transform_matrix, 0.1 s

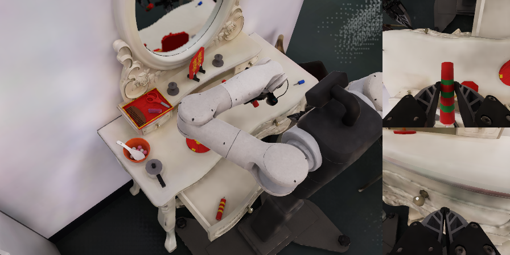R 229 -280 73, 79 29 -54, 34 -94 0, 0. L 332 -78 304, 27 -16 -95, 0 99 -16, 22. Camera -124 614 1357, 41 -33 -85, -63 -77 0
right matrix: 0.504 0.343 0.793 0.229 0.184 -0.939 0.289 -0.280 0.844 0.000 -0.537 0.073; gripper: 0.000
left matrix: -0.961 0.000 0.275 0.332 -0.044 0.987 -0.156 -0.078 -0.271 -0.162 -0.949 0.304; gripper: 0.022

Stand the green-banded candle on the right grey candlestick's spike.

right matrix: 0.503 0.342 0.794 0.229 0.184 -0.940 0.288 -0.281 0.844 0.001 -0.536 0.073
left matrix: -0.897 -0.036 0.441 0.414 -0.092 0.990 -0.107 -0.101 -0.433 -0.136 -0.891 0.292; gripper: 0.000
